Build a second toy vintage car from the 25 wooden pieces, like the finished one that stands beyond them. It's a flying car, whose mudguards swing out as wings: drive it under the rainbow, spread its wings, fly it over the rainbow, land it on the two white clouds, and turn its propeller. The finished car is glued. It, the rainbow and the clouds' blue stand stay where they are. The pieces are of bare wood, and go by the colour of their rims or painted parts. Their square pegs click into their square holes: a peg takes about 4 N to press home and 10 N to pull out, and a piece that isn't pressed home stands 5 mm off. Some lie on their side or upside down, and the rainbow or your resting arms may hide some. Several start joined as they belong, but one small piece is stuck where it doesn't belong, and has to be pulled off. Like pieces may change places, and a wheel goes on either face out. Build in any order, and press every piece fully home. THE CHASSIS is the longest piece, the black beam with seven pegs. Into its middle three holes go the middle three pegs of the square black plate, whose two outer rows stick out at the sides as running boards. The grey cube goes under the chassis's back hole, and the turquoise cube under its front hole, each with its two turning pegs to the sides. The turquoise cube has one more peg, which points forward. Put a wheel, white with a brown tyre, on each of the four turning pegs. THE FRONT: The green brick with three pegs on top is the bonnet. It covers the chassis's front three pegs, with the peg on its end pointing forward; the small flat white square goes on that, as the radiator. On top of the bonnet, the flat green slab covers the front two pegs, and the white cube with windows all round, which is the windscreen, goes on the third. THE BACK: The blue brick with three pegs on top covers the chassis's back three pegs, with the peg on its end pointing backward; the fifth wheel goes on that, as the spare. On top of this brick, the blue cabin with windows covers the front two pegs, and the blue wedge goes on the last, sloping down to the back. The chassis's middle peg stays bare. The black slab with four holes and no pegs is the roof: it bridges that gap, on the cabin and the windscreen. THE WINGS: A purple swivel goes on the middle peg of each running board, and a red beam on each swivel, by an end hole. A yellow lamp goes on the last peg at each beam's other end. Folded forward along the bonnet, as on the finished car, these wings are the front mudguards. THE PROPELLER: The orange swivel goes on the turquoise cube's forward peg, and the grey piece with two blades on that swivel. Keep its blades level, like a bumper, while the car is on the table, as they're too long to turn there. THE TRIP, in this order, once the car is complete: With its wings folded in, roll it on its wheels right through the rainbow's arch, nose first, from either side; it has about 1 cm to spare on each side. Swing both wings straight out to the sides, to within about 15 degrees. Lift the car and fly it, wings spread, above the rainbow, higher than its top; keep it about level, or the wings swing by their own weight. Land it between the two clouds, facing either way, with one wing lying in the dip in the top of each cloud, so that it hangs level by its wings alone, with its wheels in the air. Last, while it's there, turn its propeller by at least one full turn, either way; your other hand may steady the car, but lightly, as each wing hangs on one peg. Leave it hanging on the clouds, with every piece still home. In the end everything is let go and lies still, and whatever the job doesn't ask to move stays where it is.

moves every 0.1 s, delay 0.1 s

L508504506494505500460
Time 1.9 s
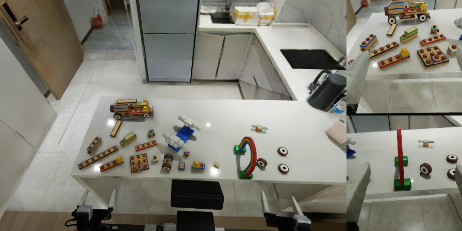C550 R601679304510502600600501490099 L431683305501505600600499499099

L516507511488511500460
L522511518480516500471
L529511522477520500490
L532510525477522500500
L528508526479520500500
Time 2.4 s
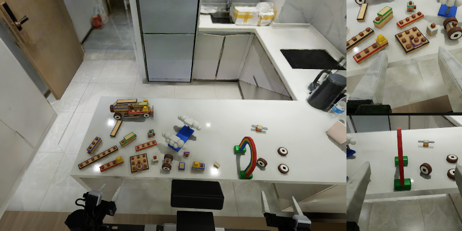C550 R601679304510502600600501490099 L441687312525532591597497474057

L528508535480523500500
L530508544480525501500
L528515554482527502500
L529518560487530502500
L524530564491527504500
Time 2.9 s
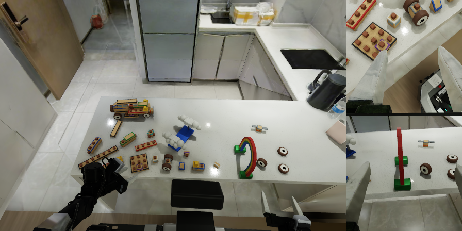C550 R601679304510502600600501490099 L457691331558557558575489435057

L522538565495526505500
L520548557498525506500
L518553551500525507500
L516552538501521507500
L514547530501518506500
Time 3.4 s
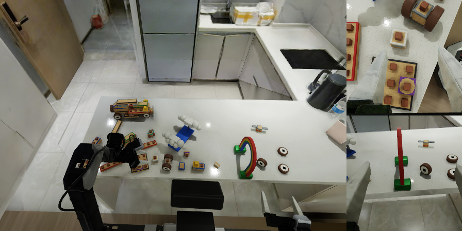C550 R601679304510502600600501490099 L467712358569567527539496408057

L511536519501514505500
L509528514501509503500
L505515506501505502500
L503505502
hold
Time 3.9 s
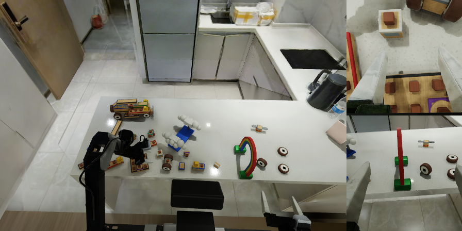C550 R601679304510502600600501490099 L471726365569571516522500402057

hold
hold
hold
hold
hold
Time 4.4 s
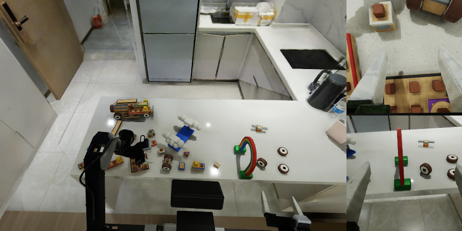C550 R601679304510502600600501490099 L471726365569571516522500402057

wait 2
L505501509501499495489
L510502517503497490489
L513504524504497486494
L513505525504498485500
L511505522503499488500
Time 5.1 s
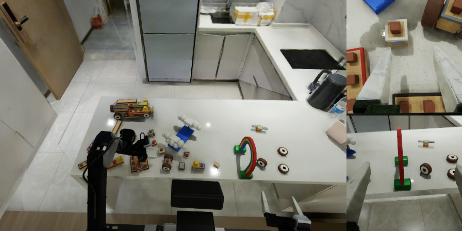C550 R601679304510502600600501490099 L475725371576561520525500403046

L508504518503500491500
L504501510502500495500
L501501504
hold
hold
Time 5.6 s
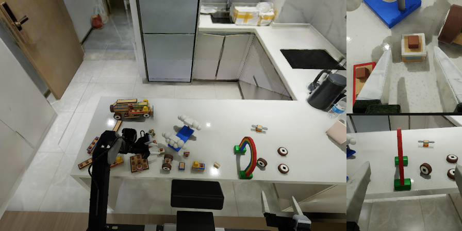C550 R601679304510502600600501490099 L479727377583551522526500403046

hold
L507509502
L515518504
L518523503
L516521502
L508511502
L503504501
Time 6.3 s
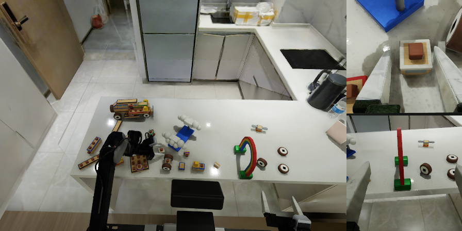C550 R601679304510502600600501490099 L485734379584550522526499403046

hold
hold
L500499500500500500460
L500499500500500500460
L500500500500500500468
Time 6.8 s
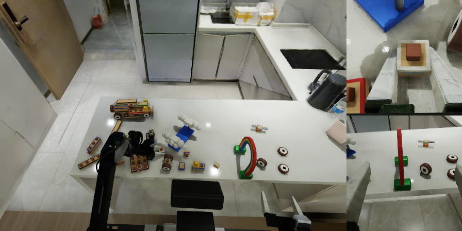C550 R601679304510502600600501490099 L485734379584550522525499403032

L500500500500500500470
L500500500500500500470
L500500500500500500470
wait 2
L500490500
L500480500
L500472501
L500470502
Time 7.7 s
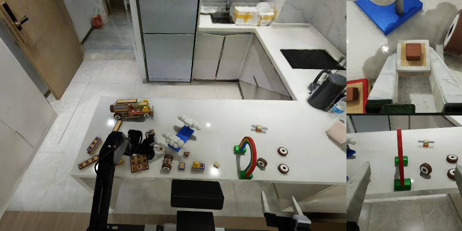C550 R601679304510502600600501490099 L485732379584550521525499403031

L500482500
L500493500
hold
L500501499
L500501499
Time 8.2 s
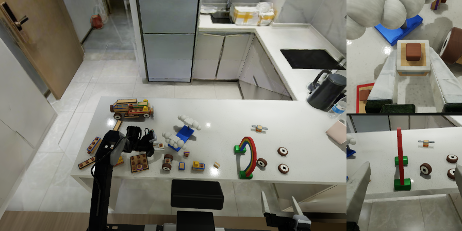C550 R601679304510502600600501490099 L485724380584549522525500403031

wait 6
L486499501500496500490
L472497503500493500490
L449493507500487500490
L434488511501484500490
L426487512501482500490
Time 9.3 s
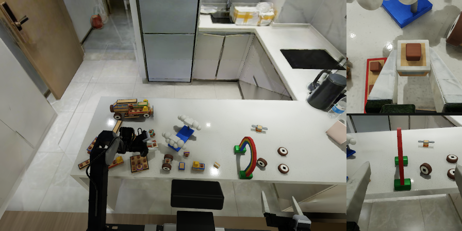C550 R601679304510502600600501490099 L473723381581550531536499407031

L424488511501482500490
L426488509501482500490
L427488509501482500490
L437489508501485500490
L445491508501487500490
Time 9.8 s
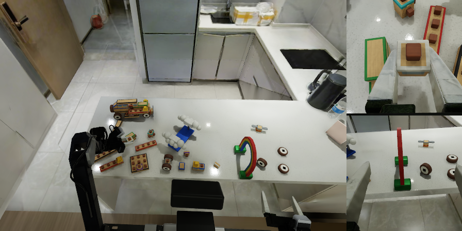C550 R601679304510502600600501490099 L437719387568550554563499422031

L467502506501492500490
L486512504501497500490
L497512502
L499506500
hold
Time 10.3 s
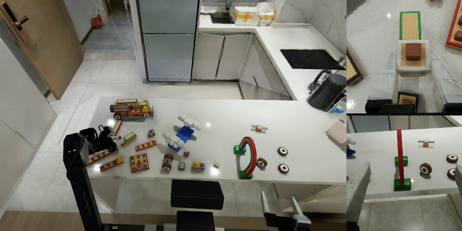C550 R601679304510502600600501490099 L426721390562550560570499428031

L499498500
L499498500
L499498500
L500498501
L500498501
L499498500
L499498500
L499498500
L500498500
hold
L499498500
L499498501
L499498501
L499498500
L499498500
L500498500
L500498501
L499497501
L499498501
L499498500
L499498500
L499498500
L502500503
L505502506
L505502504
L503503501
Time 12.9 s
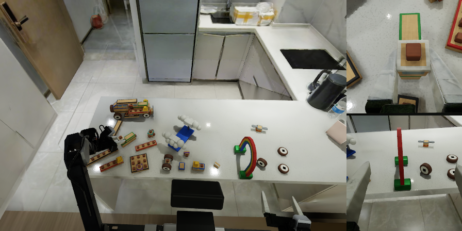C550 R601679304510502600600501490099 L427721390563550560570499428031

hold
hold
hold
hold
L496501500
L494501500500498500490
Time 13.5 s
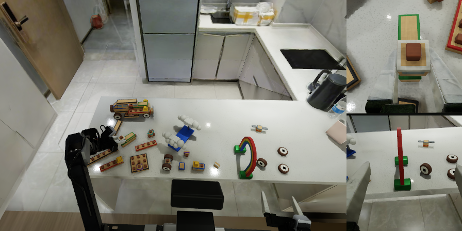C550 R601679304510502600600501490099 L428722391563549560569500428031

L495501500
L497501500
hold
hold
hold
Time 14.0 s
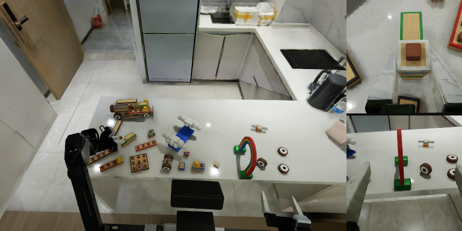C550 R601679304510502600600501490099 L427722391562549561570500429031

hold
L501501501500501501490
L503501502
L504501503
L503500503
L503501502
L502502501
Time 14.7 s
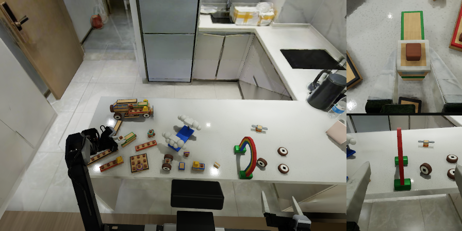C550 R601679304510502600600501490099 L427723391562550561570501429031

L502503500
L501503500
L501503500
L501504499
L501503499
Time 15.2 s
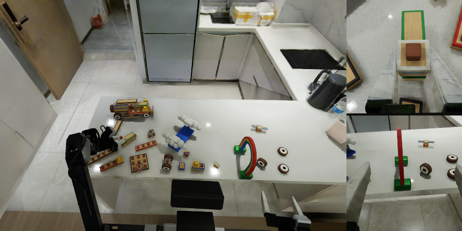C550 R601679304510502600600501490099 L427724392562550561570501429031

L501503499
L501503499
L501503499
L501503499
L501503499
L502503499
L502503499
L501503499
L501503499
L501503499
L501503499
L501503499
L500503499
L500498500
L500493501500500500490
L500494498
L500496495499500500490
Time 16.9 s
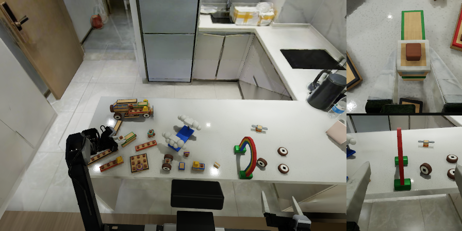C550 R601679304510502600600501490099 L427724391562550561570500429031

L499496496
L499494500
L499494501
L499494501
L499494501
L499494501
L499494501
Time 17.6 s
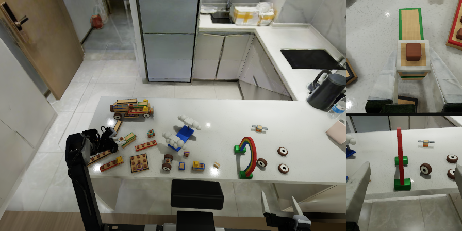C550 R601679304510502600600501490099 L427724390562551560570499428031

L499495501
L499495501
L499495501
L499496501
L499497501
L499498501
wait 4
L502498500501498500490
L503498499500497499490
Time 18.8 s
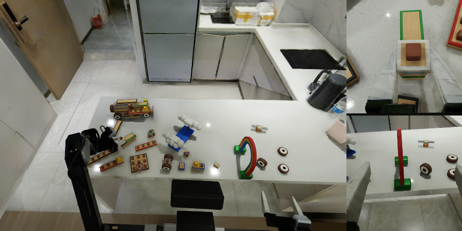C550 R601679304510502600600501490099 L427723390562550561570499429031

L503500499
L503502500
L503503501
L503505500
L502505499
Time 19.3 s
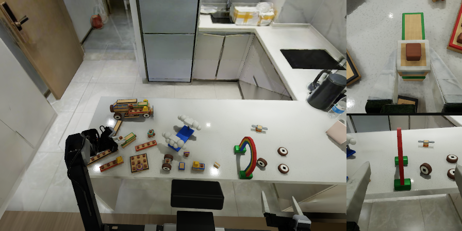C550 R601679304510502600600501490099 L427722390561550562572499431031

L502507498
L501506499
L501505499
L501504499
L501503500
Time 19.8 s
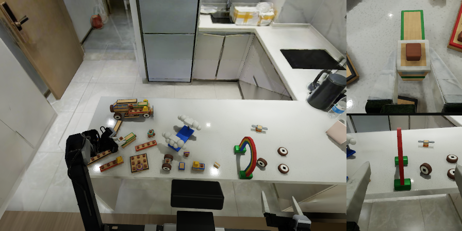C550 R601679304510502600600501490099 L427724390561550562572499430031

L501503499
L501503499
L502503499
L502503500
L501503499
L501503499
L501503499
L501503499
L501503499
L502503499
L502503499
L501503499
L501503500
L501503499
L501503500
L500501500
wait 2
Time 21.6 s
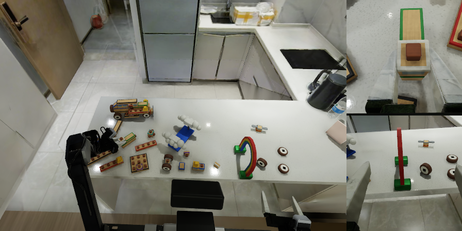C550 R601679304510502600600501490099 L427724390561550562572499430031

L500506498499500500490
L500513496497500500490
L501521493494499500490
L501527490491498499490
L501530487490498499490
L501532485488497499490
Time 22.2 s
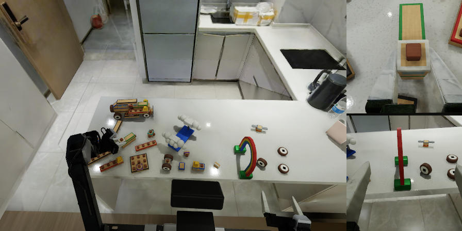C550 R601679304510502600600501490099 L427726390561550562572499430031

L502532486489498499490
L501531486489498499490
L501520491493498499490
L500509496497499500490
L500502499499500500490
L500496502502500500490
L500497502
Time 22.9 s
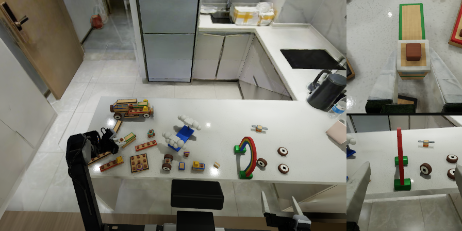C550 R601679304510502600600501490099 L427726390561550562572499430031

L500498501
hold
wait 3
L500499501500500501526
L500499500500500501526
L500500500500500500521
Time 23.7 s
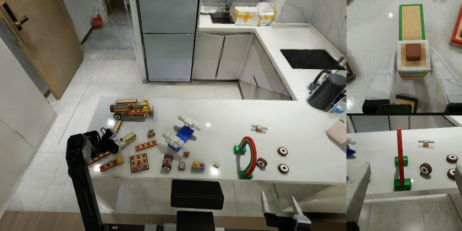C550 R601679304510502600600501490099 L427726390560550562572499431043

hold
hold
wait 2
L492493490
L484485481
L495476470495498499500
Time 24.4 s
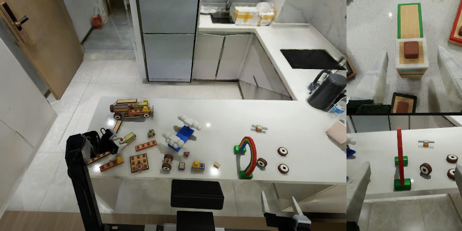C550 R601679304510502600600501490099 L426725388561550562571500430055

L512472463490497499500
L540472461485498499500
L555475462482497500500
L565478462481497501500
L567479461481496503500
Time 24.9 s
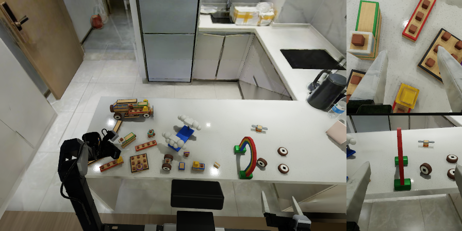C550 R601679304510502600600501490099 L438713371556563553577484438055

L568482463482495505500
L570484465483494506500
L572490469485493508500
L573494473487492510500
L575502479491491512500
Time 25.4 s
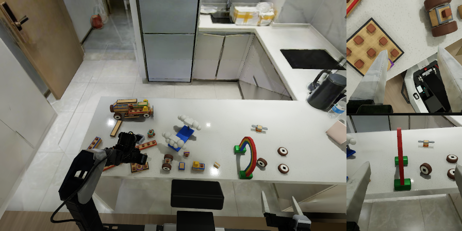C550 R601679304510502600600501490099 L466708355541582539588475458056

L576511484494490513500
L573524493498489512500
L569531500503488512500
L555535506506490510500
L545536509507493507500
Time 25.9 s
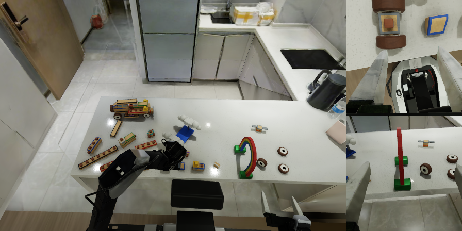C550 R601679304510502600600501490099 L502716349511590542599494487056

L528529511507495504500
L517523512506497502500
L508511507503498500500
L504503503
L501499501
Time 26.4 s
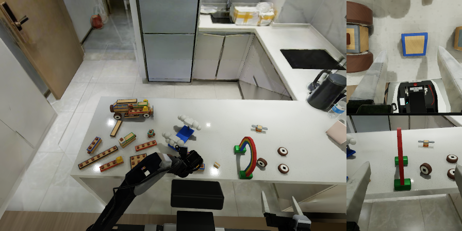C550 R601679304510502600600501490099 L512727353503587550600501493056

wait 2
L502510505
L503521509
L501527508
L498525508
L499514505
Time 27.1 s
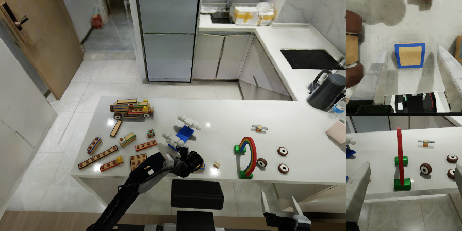C550 R601679304510502600600501490099 L514733356503586551600500494056

L499506502
hold
hold
L500500500500500500460
L500500500500500500460
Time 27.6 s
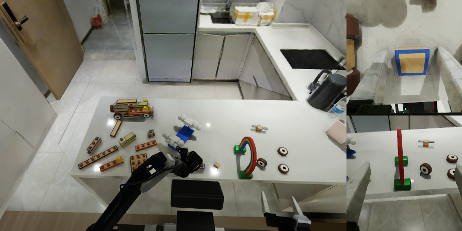C550 R601679304510502600600501490099 L514736357503586551600500494049

L500500500500500500460
L500500500500500500470
L500500500500500500470
L500500500500500500470
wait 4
L500490500
L500480500
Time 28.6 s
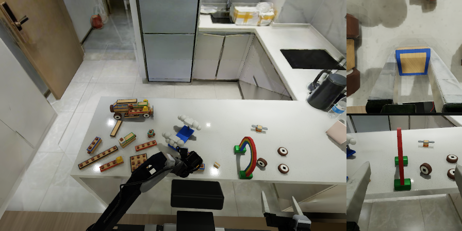C550 R601679304510502600600501490099 L514736357503586551600501494031

L501473500
L502470501
L501481501
L501492500
hold
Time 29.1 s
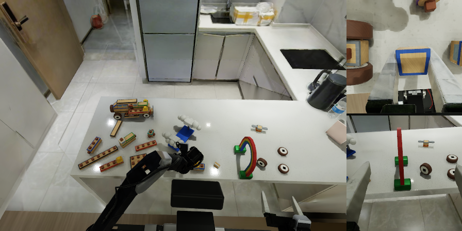C550 R601679304510502600600501490099 L513726357503586551600500494031

hold
hold
hold
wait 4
L489493501
L477485503500501500490
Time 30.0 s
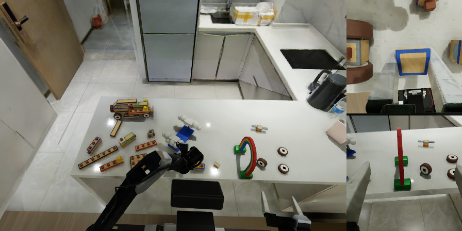C550 R601679304510502600600501490099 L513726357503586551600500494031

L461477507500502500490
L451472510501501499490
L440472511500501499490
L435473510500502499490
L430475511501501499490
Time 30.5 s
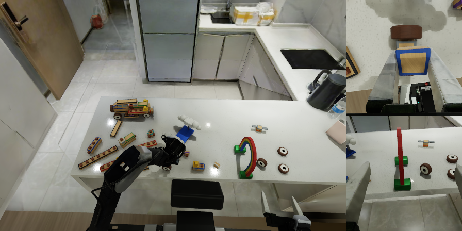C550 R601679304510502600600501490099 L496716359505587550599501488031

L429477510501501499490
L428481510500501499490
L428483511501501500490
L427488511501501500490
L426491510500501499490
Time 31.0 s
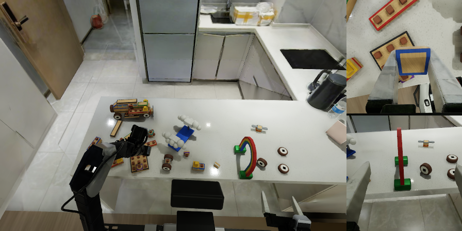C550 R601679304510502600600501490099 L459706366509587549598501480031

L424496510500501500490
L424499510500500500490
L426503511500500500490
L426508510500501500490
L426513510500501499490
